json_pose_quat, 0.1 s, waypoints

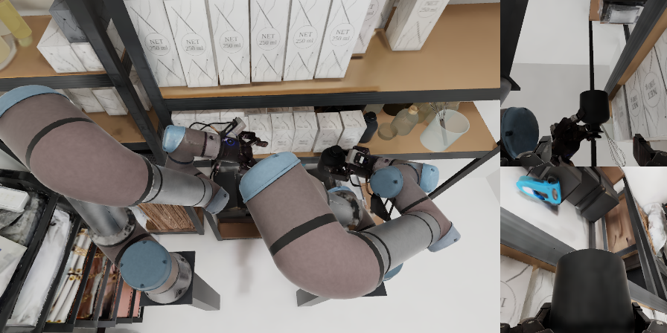R 349 -266 48, 58 57 -57, -70 71 0, 83. L 318 -38 134, 3 -91 -42, 100 4 0, 87. Camera -147 26 876, 50 0 -86, -4 -100 -2
{"right": {"position": [0.349, -0.266, 0.048], "rotation": [0.427, -0.337, 0.821, 0.175], "gripper": 0.083}, "left": {"position": [0.318, -0.038, 0.134], "rotation": [0.386, 0.584, 0.608, -0.374], "gripper": 0.087}}

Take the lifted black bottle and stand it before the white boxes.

{"right": {"position": [0.329, -0.152, 0.048], "rotation": [0.397, -0.449, 0.765, 0.234], "gripper": 0.060}, "left": {"position": [0.318, -0.040, 0.134], "rotation": [0.385, 0.583, 0.611, -0.373], "gripper": 0.088}}
